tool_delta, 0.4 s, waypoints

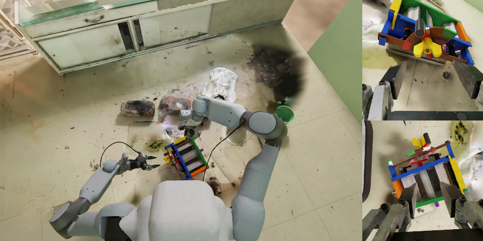R 46 1140 392, -23 94 -25, -17 21 96, 35. L -136 1322 288, 87 45 22, 42 -42 -80, 68. Camera 1509, 2 91 41, 100 -2 0

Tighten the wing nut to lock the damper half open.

R500500500500500500501 L510507467500500500501
